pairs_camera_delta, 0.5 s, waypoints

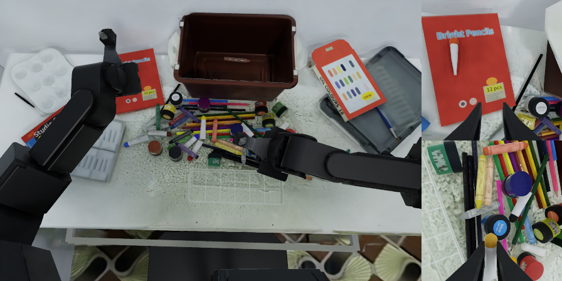R 120 27 698, -25 -1 97, 31 -95 7, 12. L -190 -144 726, 17 -17 97, 98 -10 -19, 22. Camera 731, 1 -33 -94

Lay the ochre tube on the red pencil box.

R: position x=-64 y=-54 z=-20 rotation rx=-13.4 ry=-9.6 rz=+28.4 grip=-5 | L: position x=+59 y=+50 z=-41 rotation rx=+5.4 ry=+17.0 rz=-4.5 grip=+1
